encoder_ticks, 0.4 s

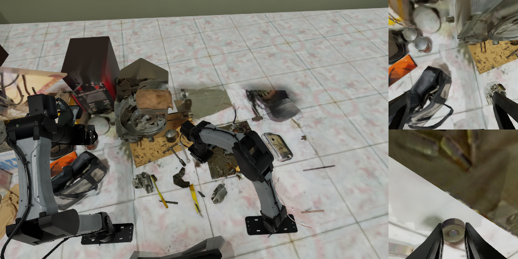R joints 42 122 92 -60 0 87, 299 -64 17, -1 0 -100, -71 -71 1, 28. L joints 12 77 99 -85 6 12, 276 369 299, 46 -1 -89, -3 -100 0, 98. Camera -151 -30 929, 57 -1 -82, -5 -100 -2
2521,3440,3090,1368,2046,3034,28,2181,2930,3174,1085,2116,2183,98

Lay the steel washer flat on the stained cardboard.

2518,3396,3118,1337,2055,3085,0,2072,2917,3098,1076,2065,2044,98
